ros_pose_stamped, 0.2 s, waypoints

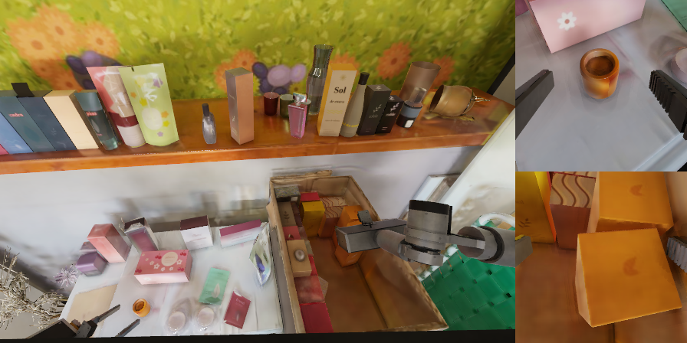R 531 -295 153, 69 -6 -72, 7 -98 16, 92. L 326 339 66, 71 -38 -59, -47 -88 0, 66. Base. Head 0 41. Camera 143 -1 724, 75 -1 -67, -2 -100 0
right_pose: {position: {x: 0.5311, y: -0.2950, z: 0.1529}, orientation: {x: 0.926, y: 0.064, z: 0.367, w: 0.060}}
right_gripper: {position: 0.0919}
left_pose: {position: {x: 0.3257, y: 0.3390, z: 0.0661}, orientation: {x: 0.866, y: -0.214, z: 0.439, w: 0.111}}
left_gripper: {position: 0.0664}
base: {forward: 0.0000, left: 0.0000, turn_left: 0.000}
head: {pan: 0.000, tilt: 0.719}

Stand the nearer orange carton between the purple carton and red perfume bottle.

right_pose: {position: {x: 0.5306, y: -0.2950, z: 0.1501}, orientation: {x: 0.926, y: 0.064, z: 0.366, w: 0.060}}
right_gripper: {position: 0.0918}
left_pose: {position: {x: 0.3256, y: 0.3390, z: 0.0660}, orientation: {x: 0.866, y: -0.214, z: 0.439, w: 0.111}}
left_gripper: {position: 0.0669}
head: {pan: 0.000, tilt: 0.717}
